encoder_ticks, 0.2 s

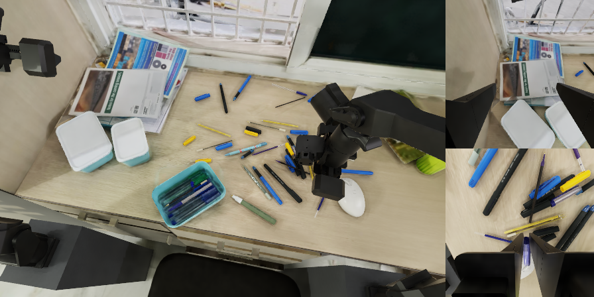R joints 27 101 70 -60 0 -55, 274 -257 63, -1 -1 -100, 99 -14 -1, 6. L joints 0 71 73 -44 -1 1, 355 399 276, 74 2 -67, 0 -100 -2, 86. Camera 15 -43 600, 48 6 -88, 13 -99 0
2356,3198,2843,1369,2048,1425,6,2050,2855,2876,1549,2039,2059,86

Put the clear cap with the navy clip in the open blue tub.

2495,3215,2889,1356,2044,1439,0,2050,2855,2876,1549,2039,2059,86
